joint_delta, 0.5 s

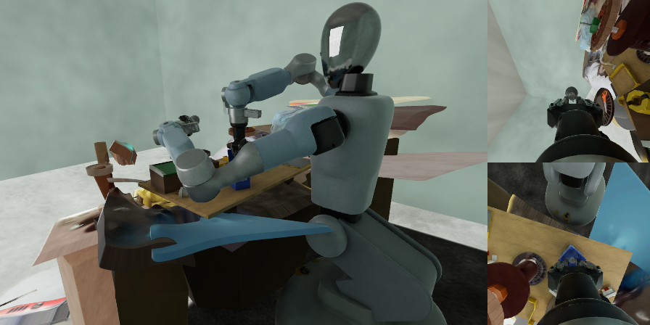R joints -118 -87 101 88 22 31 -73, 388 112 705, 0 -1 -100, -31 95 -1, 22. L joints -4 -40 24 -81 2 -27 15, 697 105 864, 60 -80 1, -15 -12 -98, 22. Camera -327 901 1052, 63 -72 -29, -75 -66 -1

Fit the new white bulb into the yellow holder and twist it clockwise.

R559506535462589534427478 L500500500500500500500478
